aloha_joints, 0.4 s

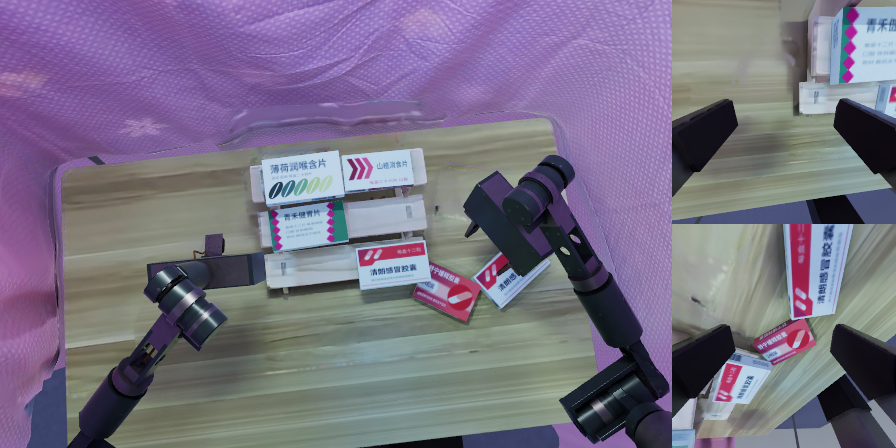R joints -64 95 -119 90 21 -121 -81, 456 -249 120, -19 8 -98, -86 -49 13, 79. L joints -110 -91 134 -110 -11 112 -48, 466 197 167, 19 -11 -97, -2 -99 11, 80. Camera 323 35 1099, 21 -2 -98, -10 -99 0
[-1.926, -1.590, 2.339, -1.914, -0.189, 1.957, -0.846, 1.00, -1.119, 1.651, -2.084, 1.571, 0.364, -2.110, -1.411, 0.99]

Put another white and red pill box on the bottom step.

[-1.922, -1.591, 2.341, -1.913, -0.190, 1.956, -0.845, 1.00, -1.133, 1.648, -1.885, 1.446, 0.310, -2.133, -1.744, 0.99]
